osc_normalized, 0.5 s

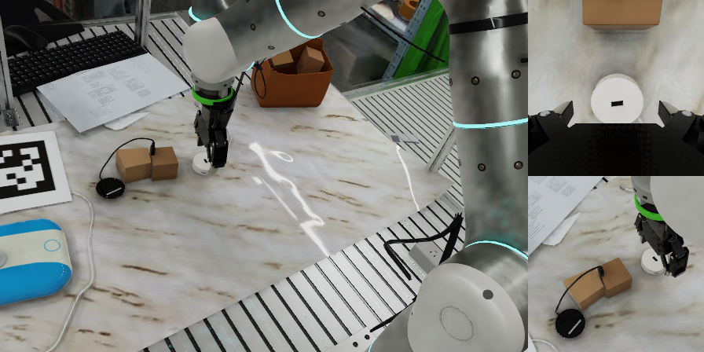R 630 -36 30, -1 0 -100, 98 -18 -1, 87. Camera -33 464 831, 49 -52 -70, -54 -81 23

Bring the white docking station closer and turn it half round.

[-0.001, -0.001, -0.045, 0.000, 0.000, 0.000, -0.86]
